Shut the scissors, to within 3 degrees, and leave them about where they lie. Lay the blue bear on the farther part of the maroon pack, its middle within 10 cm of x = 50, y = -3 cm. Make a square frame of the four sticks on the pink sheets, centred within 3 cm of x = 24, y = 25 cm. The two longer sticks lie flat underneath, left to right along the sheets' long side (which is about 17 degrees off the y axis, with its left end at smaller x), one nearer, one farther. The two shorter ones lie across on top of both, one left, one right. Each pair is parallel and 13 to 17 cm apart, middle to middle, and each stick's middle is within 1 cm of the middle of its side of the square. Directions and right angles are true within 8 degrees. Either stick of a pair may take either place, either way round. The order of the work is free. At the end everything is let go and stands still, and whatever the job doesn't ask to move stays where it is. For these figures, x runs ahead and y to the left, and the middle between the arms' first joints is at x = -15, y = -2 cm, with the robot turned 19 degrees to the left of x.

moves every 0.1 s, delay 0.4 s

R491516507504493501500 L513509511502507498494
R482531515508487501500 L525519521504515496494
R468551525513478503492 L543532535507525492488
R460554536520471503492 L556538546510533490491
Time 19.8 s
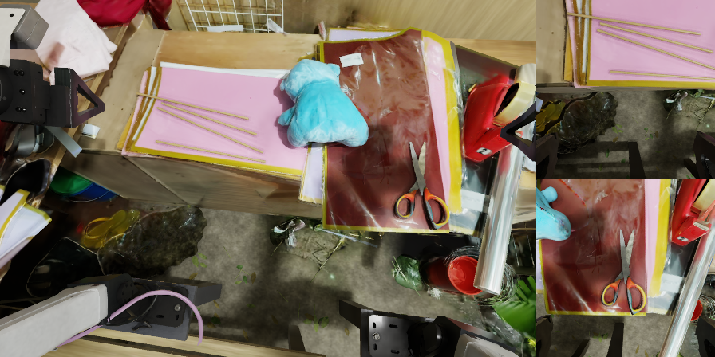C568 R582573287504588547600501491090 L424573305507588548599499486090

R456554545526467504490 L564539555513538488487
R455550551530465504494 L567537559516540486491
R458540553532465504492 L569534559518541485486
R460533552533465504495 L570532558519542485491
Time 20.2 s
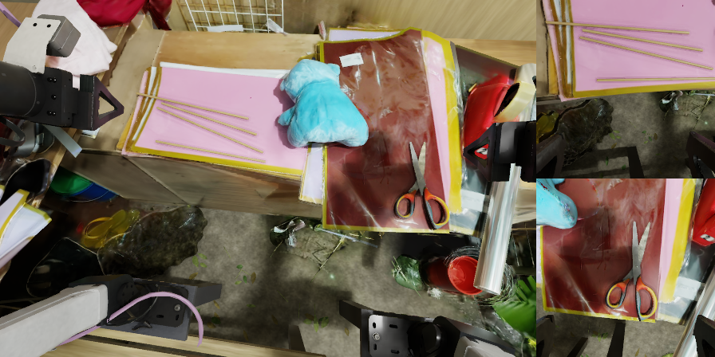C568 R575592289493588548600504506083 L433583312519586547595495470076

R468524547527475503500 L571530556519543485487
R473517541521483502500 L571530554519543484491
R478512537517490501500 L570525554520543483486
R482515534513494501500 L570521553521543482491
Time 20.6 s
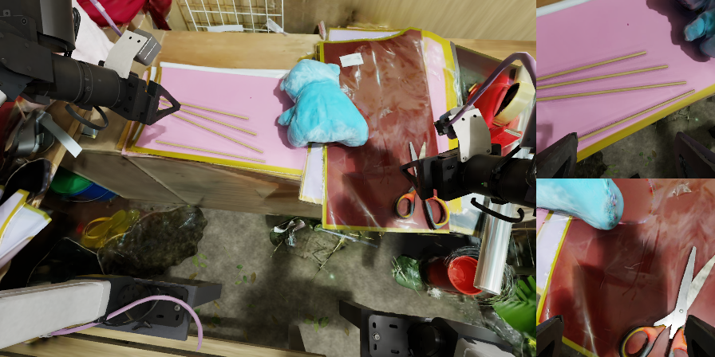C568 R563615299471578556592507538073 L451599329546579541577488437059

R484522529509497501500 L562516543519541483488
R485526527507499501500 L554514532517539484492
R490515521506500501500 L544514516511528487500
R496503515505501501500 L537516505505518491500
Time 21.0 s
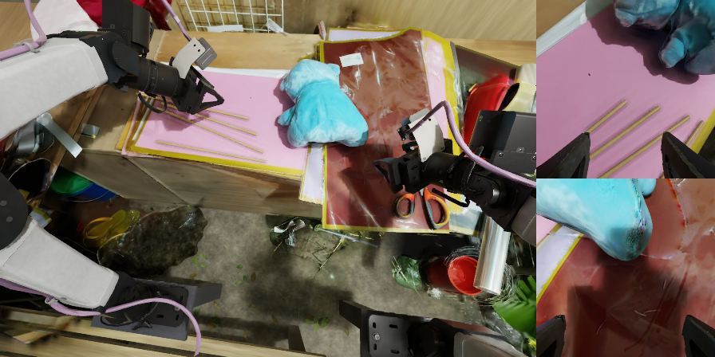C568 R556625308463570561586502550073 L471615346569568526545489411042

R500493511505501501500 L533522495500510494500
R500493507504501501500 L533524497500506495500
R500495505 L532527500500504495500
R499496504 L530532501499502495500
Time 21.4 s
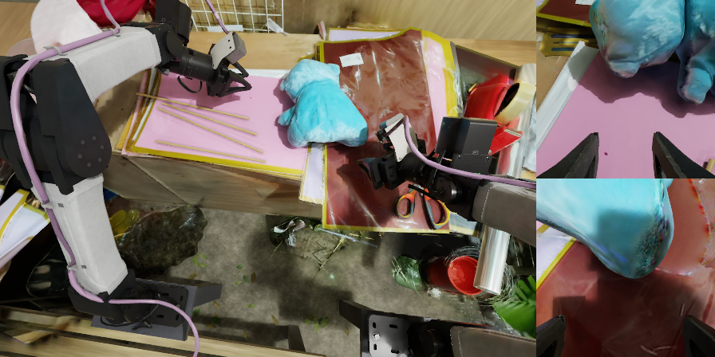C568 R552634313461568562585501552073 L484623358580558513517499402035

R499497503 L520527499497501496500
R499499502 L511520497497501497500
R499499501 L505510497497501498500
L503506497497501498500
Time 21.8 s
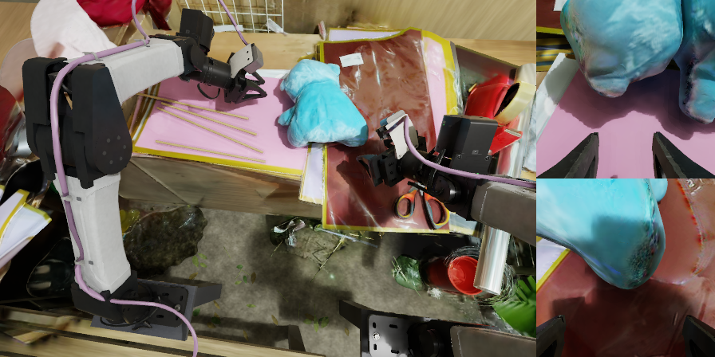C568 R553632314461566564586500552073 L493629358582556511512502401035

L502506496496501498500
L502507496496501498500
L502506496497501498500
L502504496497501498500
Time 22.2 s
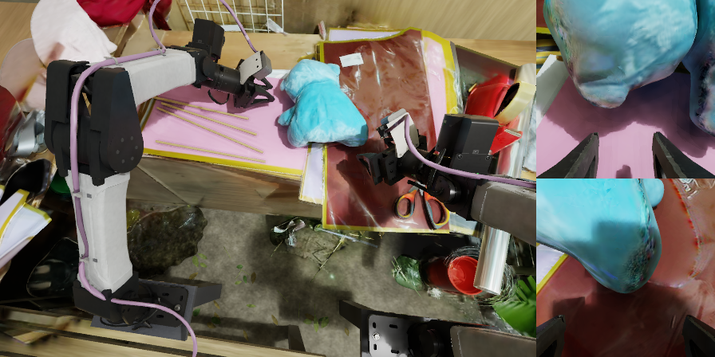C568 R553632315461566565586500551073 L496633358583555511512502401035

L501501497
L501500498
hold
hold
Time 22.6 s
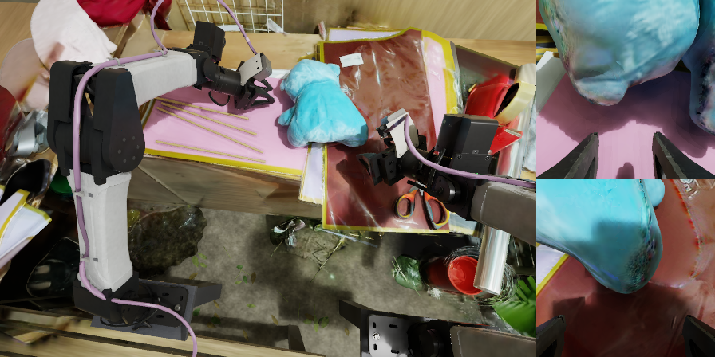C568 R552632315461566565586500551073 L496635358583555510512499401035

hold
hold
hold
L506503500
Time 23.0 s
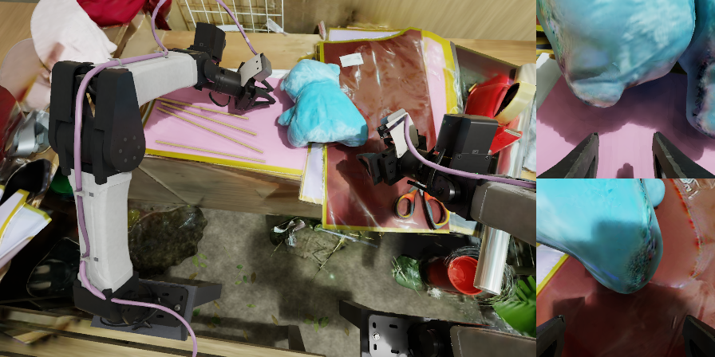C568 R552632315461566565586500551073 L497634357584554509511498401035

L513506500
R495506507 L519509500
R490512514 L523509500
R486517520 L524507502
R486517523 L522506505503498501500
R488508522503502500500 L519502505504498502500
R490500520503503500500 L516498504504497502500
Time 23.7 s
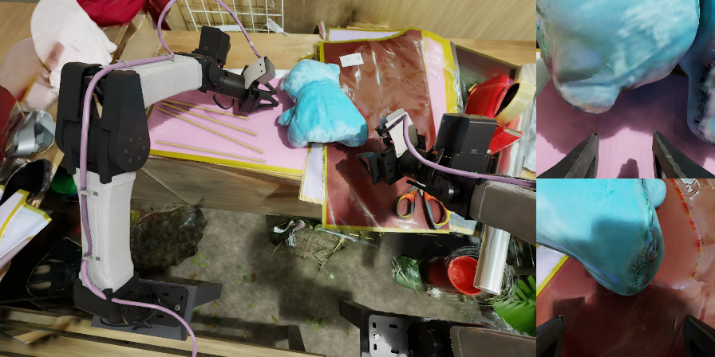C568 R551633316460566564585501552073 L501638356584554506510496401035

R493495516503503500500 L514495502504498501500
R493495514503502500500 L513494500504498501500
R493487511503501500500 L511486498503499501500
R493478508503500501500 L511477496
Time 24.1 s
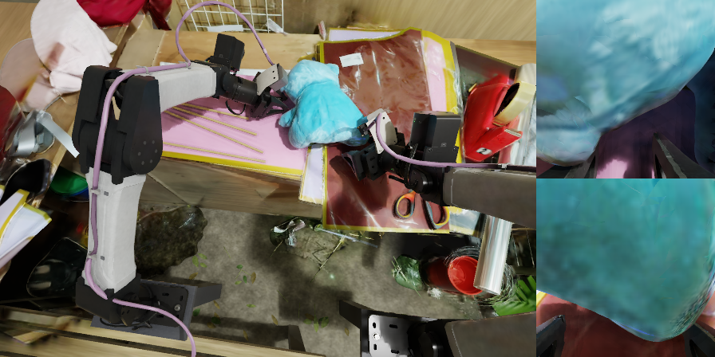C568 R545639321460568562585501553073 L507640355584554506510495401035

R494476505503499501500 L511471496503501500500
R494473504504498501500 L511468496504502499500
R493475504505498501500 L511467498505502499500
R493479505505497501500 L510466499505502499500
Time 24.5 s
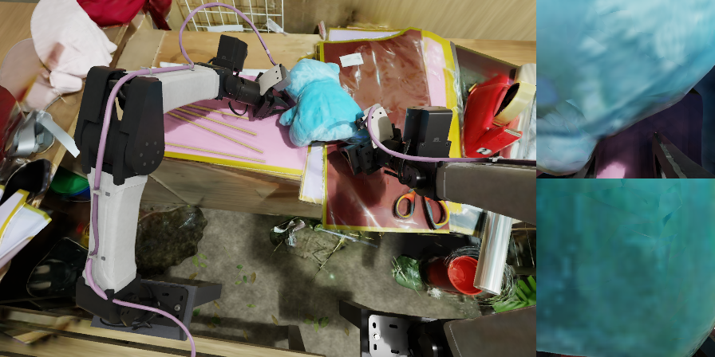C568 R545639323464569563587501550073 L507641355583555509513495401035

R493482505505497501500 L510466499506502499500
R493483505505497502500 L510466500506502498500
R494483505506497502500 L510466501506502498500
R493483505506497502500 L511466501507502498500
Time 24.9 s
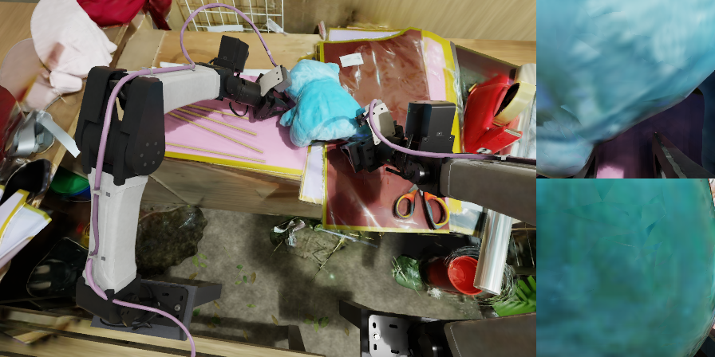C568 R545636323464570562587501549073 L507642354582556507513493401035

R494484505506497502500 L510467502507502498500
R494487504505498502500 L510472502506502498500
R494492503504498502500 L509483500504502498500
R494495503503498501500 L506497497
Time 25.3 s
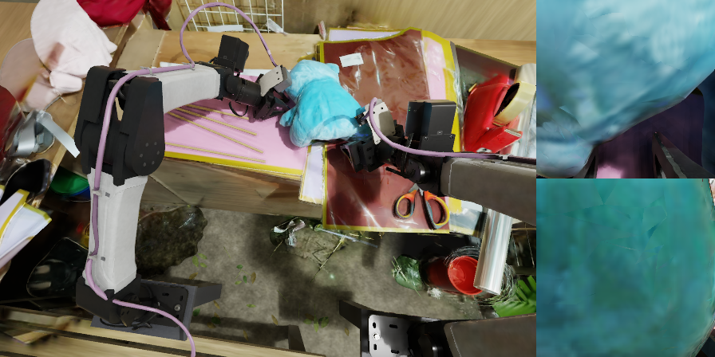C568 R545635323464569562587501549073 L507640354582557507514493401035

R494496502502498501500 L503507495
R495497501502498501500 L502509495
R495497501502498501500 L502509495
R495497501 L502509495
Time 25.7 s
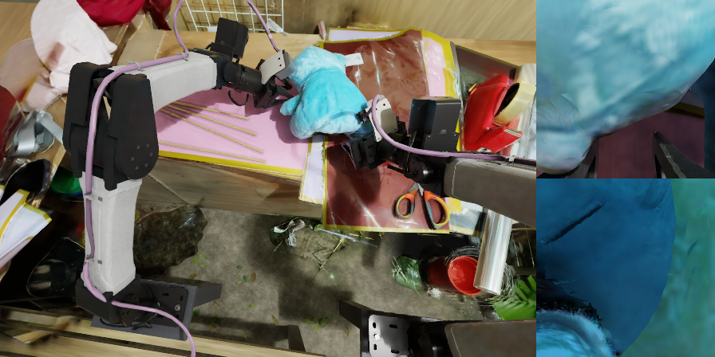C568 R545633324464568564587500549073 L509631356583554511513499401035

R495498501 L502509495
R496499500 L502509495
R496499500 L502509495
R496499500 L502507496
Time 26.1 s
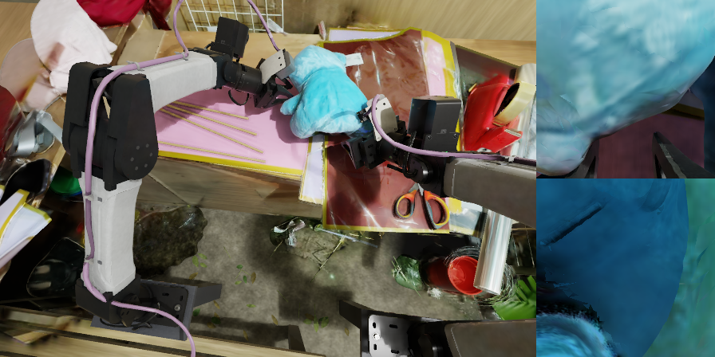C568 R545633324464567565587499549073 L509631356583554511513500401035

R496499499 L502506496
R497500499 L502506497
R497500499 L502506497
R497500499 L502505497
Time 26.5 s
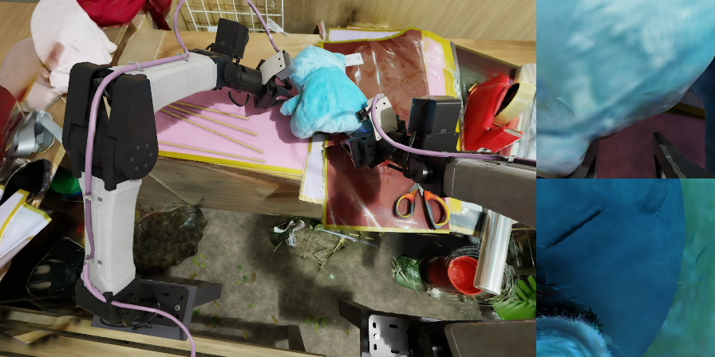C568 R545632325464567565587499549073 L509632356583554511513499401035

R497500499 L502505497
R497500499 L502505497
R497500499 L501505497
R497500499 L502504498
R497500499 L502504498
R497500499 L502503498
R497500499 L502502498
R497500499 L502502498
R497500499 L502502498
R497500499 L502502498
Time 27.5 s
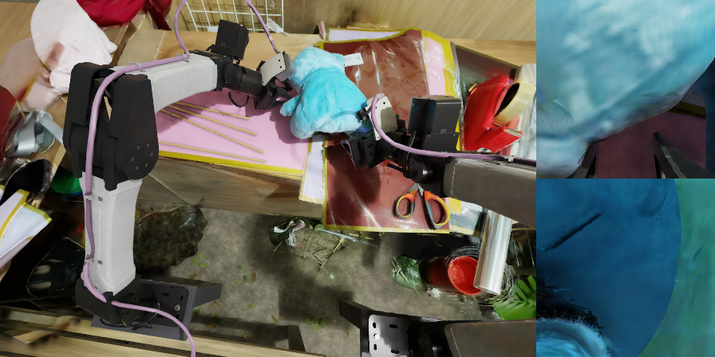C568 R545632325464566565587499549073 L509633356583555510513499401035

R497500499 L502502498
R497500499 L502502498
R497500499 L502502498
R497500499 L502502498
R497500499 L502502498
R504500504499496501500 L507502503499498500500
R510500510499495501500 L513501507499495500500
R521499521500491501500 L521501514499491500500
R529501530499488500500 L528498520500488500500
R535504533498486500500 L531494525501486499500
R537505532497485500500 L532491525501485499500
R536508528496485500500 L532489525501485498500
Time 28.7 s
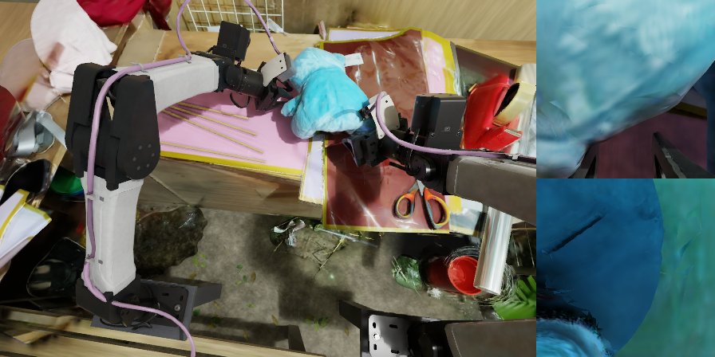C568 R547631327461565565585499552073 L511634356582555512516498401034

R534514523493486500500 L532487526501485498500
R533521518489486500500 L531485529503484497500
R532526514486486501500 L529482532504483497500
R531529511484487501500 L527480533504483497500
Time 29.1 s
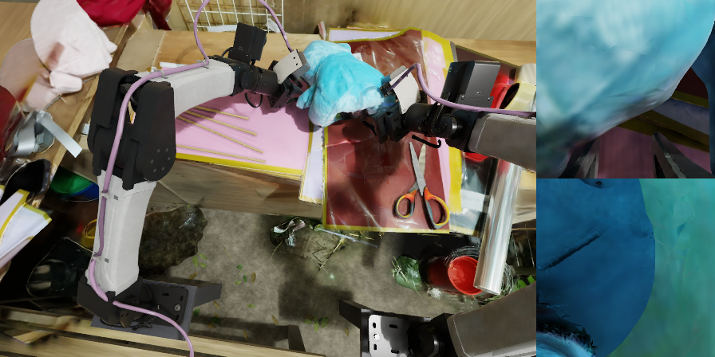C568 R559626343452561564577494563073 L519636362579557522528497404034

R532532507482488502500 L526478535504482497500
R526538498480490502500 L518481531504484497500
R520544491479492503500 L510485527504486497500
R510552478477496503500 L501492521503490497500
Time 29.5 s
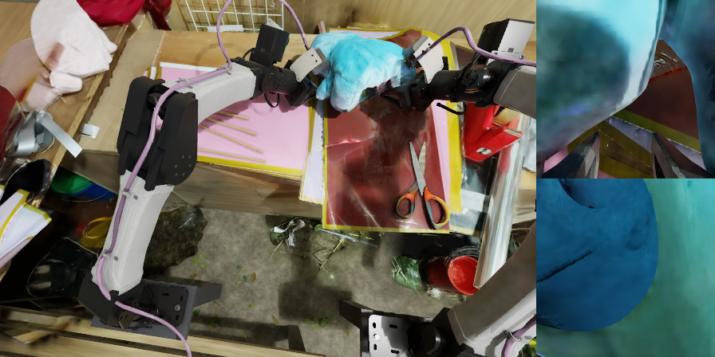C568 R570623358445558560566486574073 L529638366576558530539497408034

R505555472477500503500 L496494522504491497500
R507555468477502503500 L489492524505492497500
R511554468478502503500 L484494526505492497500
R510553468477503503500 L485494525505492497500
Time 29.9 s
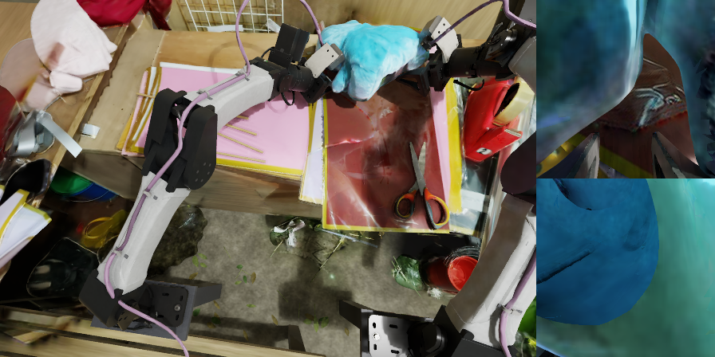C568 R578623367439557554556483581073 L536640369573559535546497411034

R509552469477503503500 L485494525505492497500
R508548471478504503500 L484494525505492497500
R507546471478504502500 L484494524504492497500
R507545471478504503500 L484494524504492498500
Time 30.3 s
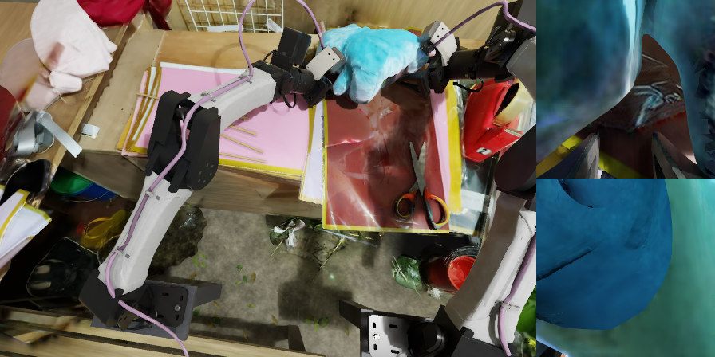C568 R578626366438557554555483582073 L536641368573559535545497411034

R506545470477504503500 L483494524503492498500
R506543472479503503500 L484494523503492498500
R504534474481503502500 L485494521503493499500
R503521480486502500500 L488495516503494500500
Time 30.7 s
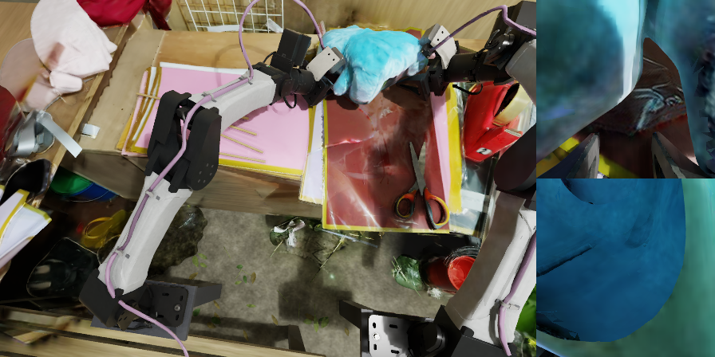C568 R579627366438558553555484582073 L537641369574557536545497411034

R505508487491502499500 L493496510502497500500
R507500494495502498500 L496498505
R507497498498502498500 L497499502
R507495501 L497500501
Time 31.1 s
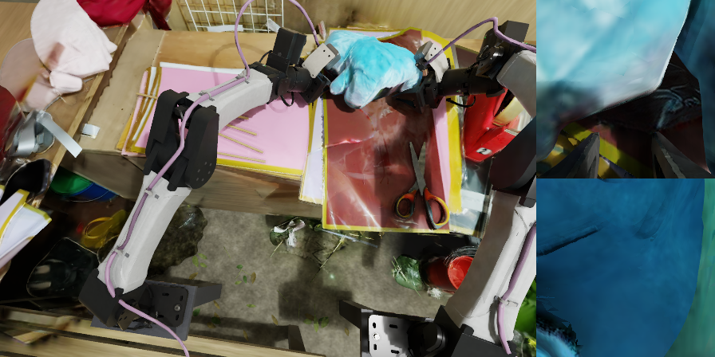C568 R578638360436562544556499583073 L534640373573555541550498413034

R506495502 L498500501
R504495503
R504495503
R503495503
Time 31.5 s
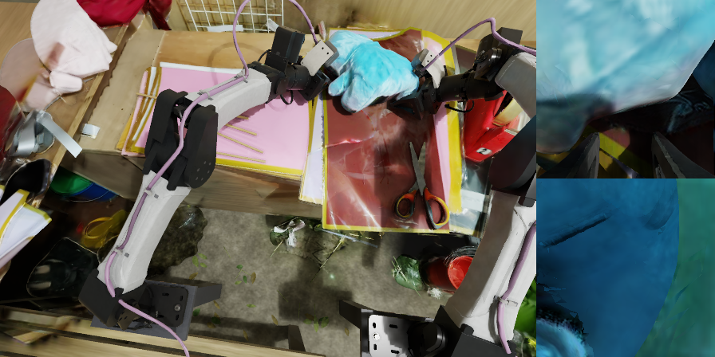C568 R578639358436565542556502583073 L534639374573554542551499414034

R502495502 L499502499
R501495502 L499503499
R501495502 L499502499
R501496502 L499502499
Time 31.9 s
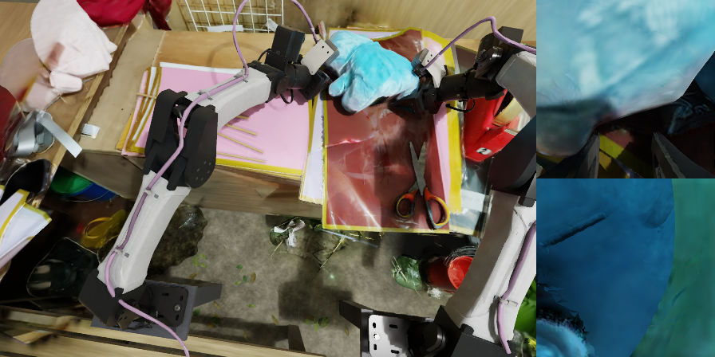C568 R579639358437566542556501583073 L534639374573554542551499414034

R501496501
R501496501
R500496501
R500496501
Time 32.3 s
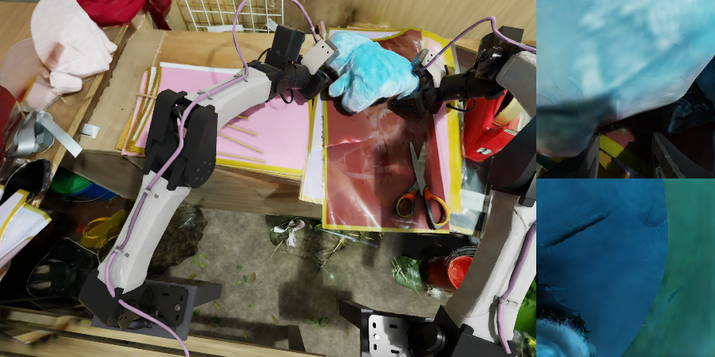C568 R579639358437566542557501582073 L534639374572555542551499414034

R500496501
R499497501
R499497501
R499497501
R499497501
R499497501
R499497500
R499498500
R499498500
R499498500
R499498500
R499498500
R499498500
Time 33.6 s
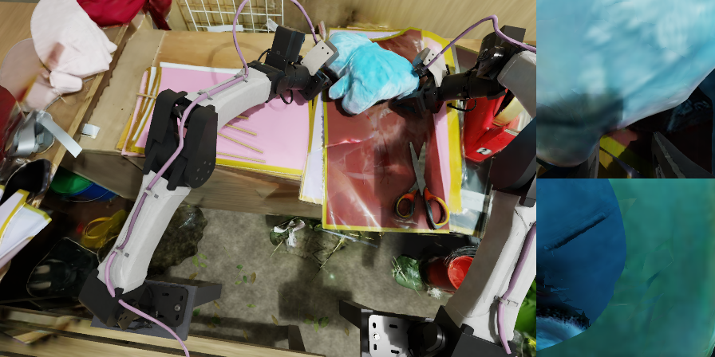C568 R580639359438566542557501582073 L534639374572555541550499414034

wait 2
R505497494 L493498500
R510496488 L485498499
R517490480 L475494499
R523488474 L467489499
R517480469 L460480494
R508475463497499500500 L458470488
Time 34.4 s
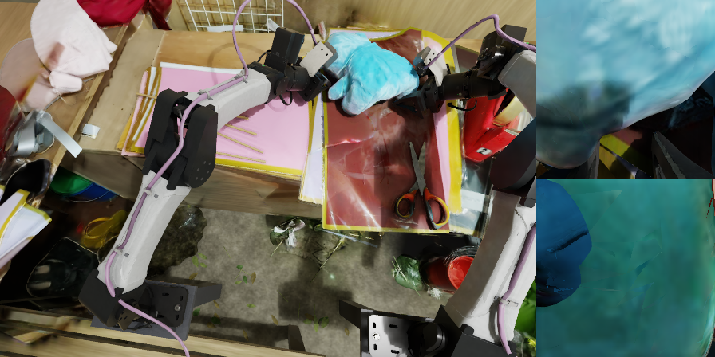C568 R580637358437565543557501582073 L533641373573554541550498413034

R497475455494501500500 L456463485502501503500
R493476451493503499500 L456458486504504505500
R491490440482517495500 L447459490506512514500
R492504432471530490500 L436466490506519524500
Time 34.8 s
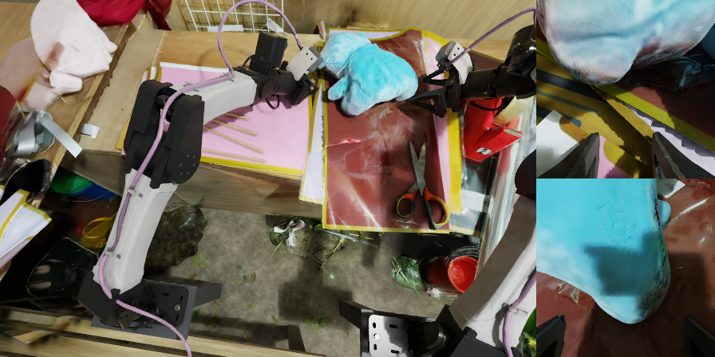C568 R588628352439564546559498581073 L520642371572557540551496414034

R496515422462541485493 L423474487505524532493
R500517421459547482493 L416478483504527536493
R501520418458550480493 L412481476502528539493
R503523413456553480500 L411482472501529541500
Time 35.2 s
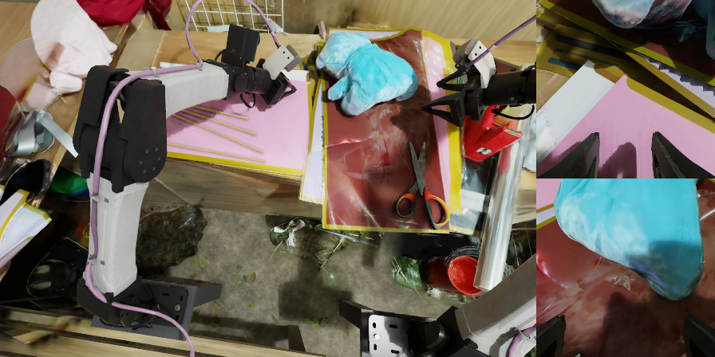C568 R583617332444570544566506575073 L503635368567565537546503411034

R505524412455554480495 L410481471500529542495
R507523413454553480500 L408482471500529542500
R509525428462542483500 L413484472499528542495
R511527441470532486500 L418485473498527541500
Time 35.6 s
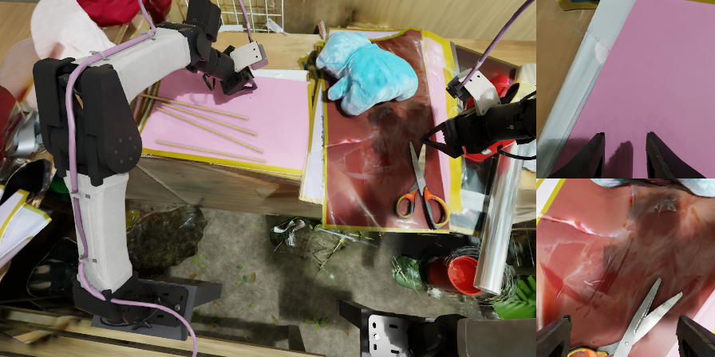C568 R577616308472590534591514538064 L477633368548583527521519404025

R511535458480520489500 L437485479498522532500
R510539472486511491500 L452485484498517523500
R509543483491506493500 L470493488497511514500
R509544492494503493500 L480502490496506508500
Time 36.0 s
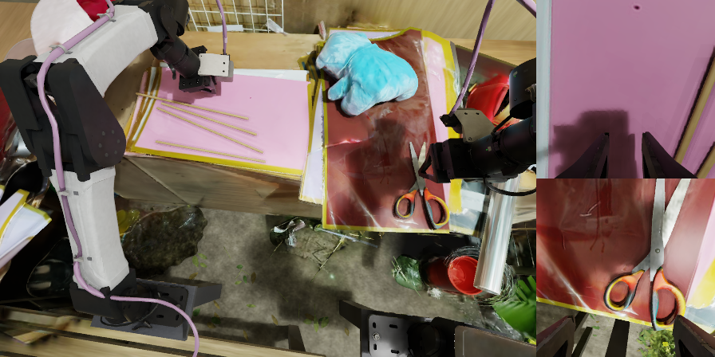C568 R576619290492599510600508495061 L450633363519596518489521403020

R509535496495501494500 L488511490494503505500
R509526497495501494500 L493520490492502504500
R509518497495500494500 L496519490492501503500
R508515494494500495500 L497516490493500503500
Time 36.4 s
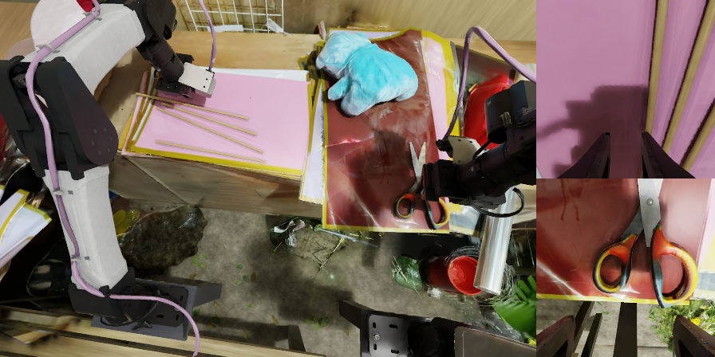C568 R576628283495600503599505485061 L439634361505599515473516405020

R507516491493500495500 L497506492495500502500
R507516490492500495500 L497499493496500502500
R506514490493500496500 L498498493496500502500
R504508493495500497500 L498498493496500502500
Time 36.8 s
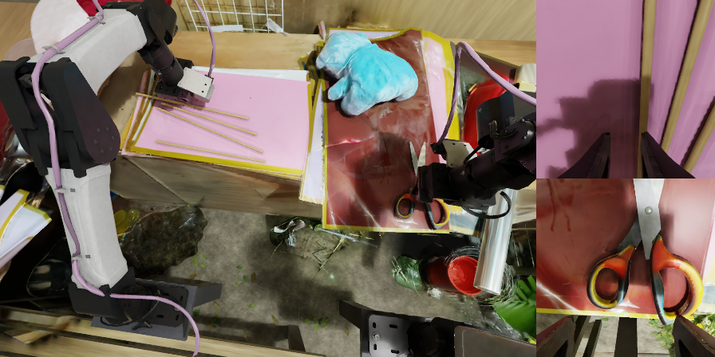C568 R577631285496600506599505485061 L438640360504599511471512405020

R503503497498500498500 L498499494497500502500
L498502494497500501500
L499503495
L500502497
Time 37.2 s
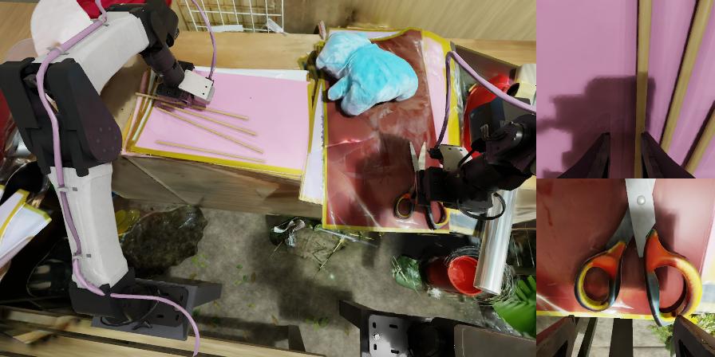C568 R578634283499600499599501485061 L438639360503599511471511405020

L500502498
hold
hold
hold
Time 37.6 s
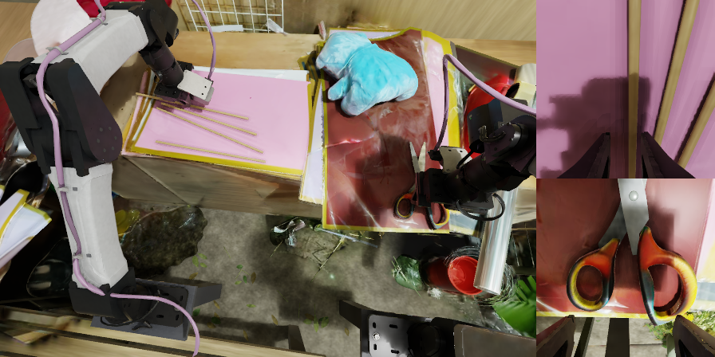C568 R579634282500600499599499485061 L438639359502600509471509405020

R500507499 L500504500
R501515498 L500509499501499501500
R502521497 L500513499
R503523499501501500500 L500514499
R503515503 L500510503
R504507505503501500500 L500513502
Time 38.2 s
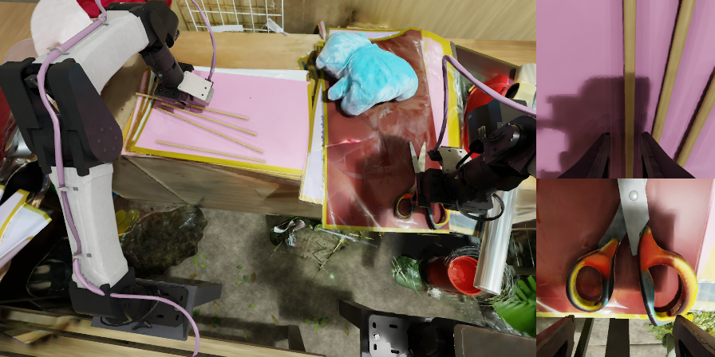C568 R579636282500600498599499485061 L438640358502600508471508405020

R504501506503500500500 L499514501
R503500504 L499515501
R503500502 L500515501
R502500501 L500514501
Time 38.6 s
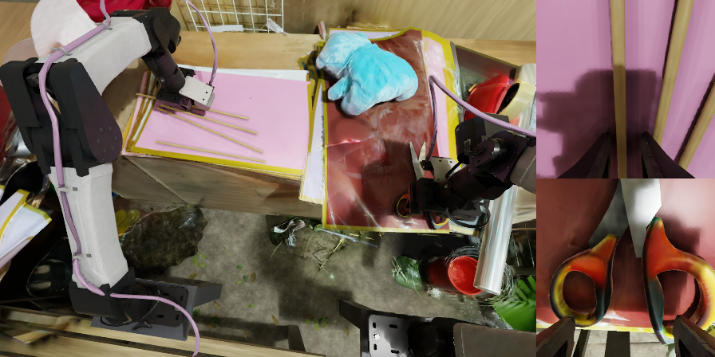C568 R578642281500600497599500485061 L437642357501600507471507405019

L500514501
L500514501
L500514501500499500481
L500514501500499500481
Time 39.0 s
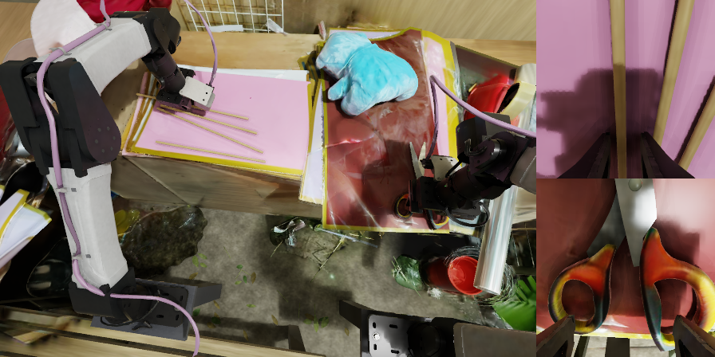C568 R579642281500600499599499484061 L437643357501600508471508405019

L499515498498499500493
L500515495497500500495
L500514495497500500495
L500514495497500500495
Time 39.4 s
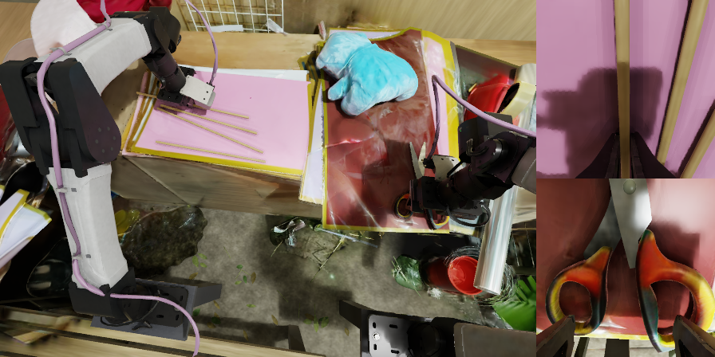C568 R579642282500600499599499484061 L438642359502599511471511405005

L500492495498499500495
L500470495499499500495
L500459497502499500495
L500449499506500499495
L510455500507500499495
L521456500508500499495
L539462502509498498495
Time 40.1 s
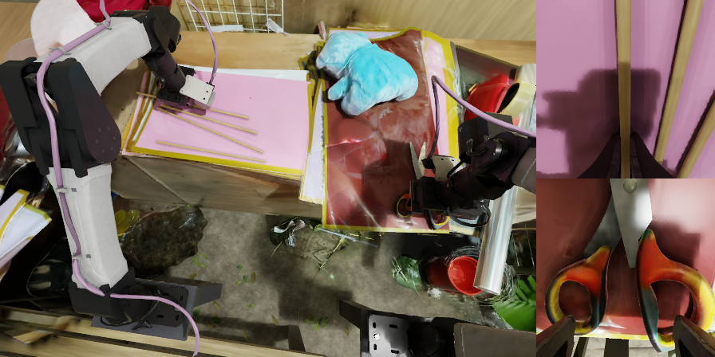C568 R579642281500600499599499485061 L438640358501600509471509405005

L556468503510497497495
L566471505511495496495
L567471508513492495495
L563472511515489494495
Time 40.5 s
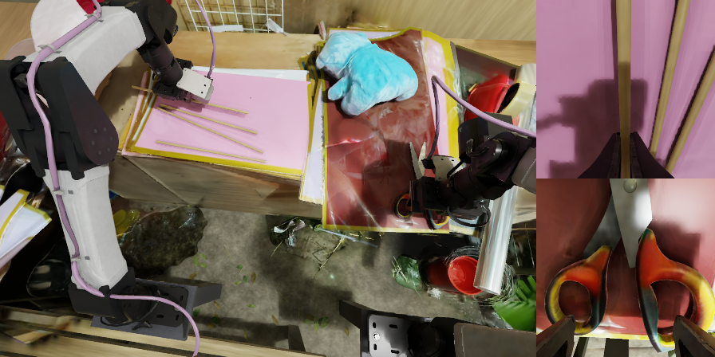C568 R579642281500600499599499485061 L441635358501599512470511405005

L561472514517488494495
L551476515516489494496
L542479514514490495495
L524489514510491496495
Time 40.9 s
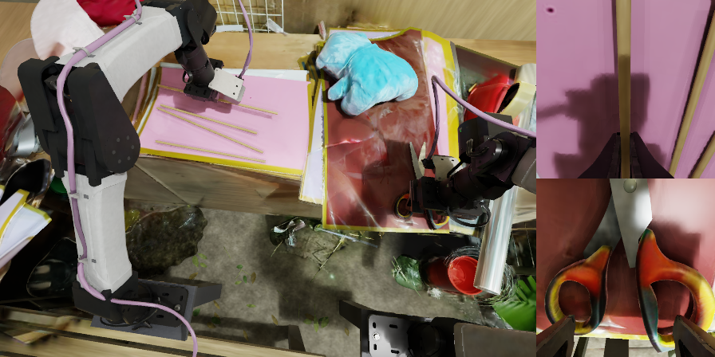C568 R579642281500600499599499485061 L463634357503599516471516406005

L511499514506493497496
R500504500 L502510513502494499496
R500508500 L501516510500496500496
R500511501 L501513509500497500496
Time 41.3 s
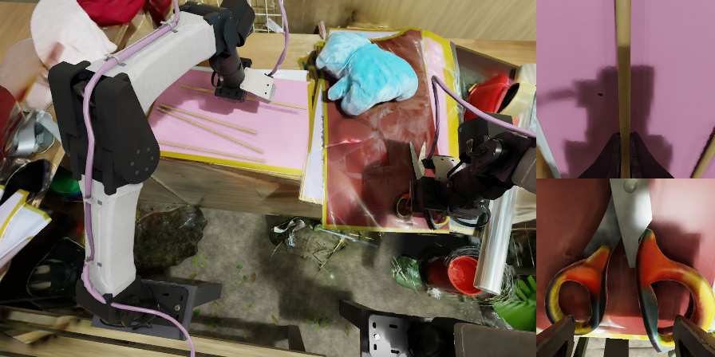C568 R579642281500600499599499485061 L478633357504597525476526406005

R501513502 L501507508502497499496
R501512502 L502499510504498498495
R501510502 L502495510504498497496
R500506503 L501494508504498498496
